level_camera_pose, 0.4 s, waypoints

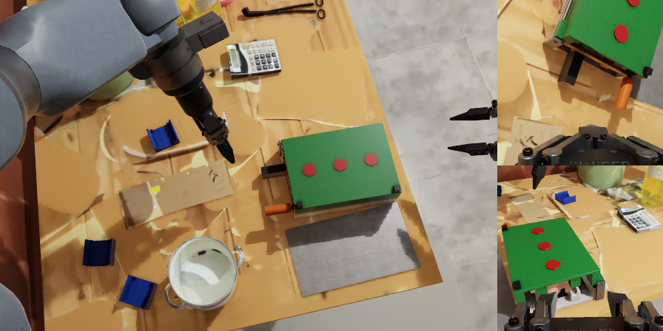R 292 735 325, -83 53 17, 20 0 98, 51. L -83 755 296, 31 87 -38, 44 -49 -76, 0. Camera 868, -7 93 35, 100 7 0
R573684331417553517520500598051 L479689324531587462544451424000

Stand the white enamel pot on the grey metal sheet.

R573684331417553517520500598052 L459688319539588472555454431000
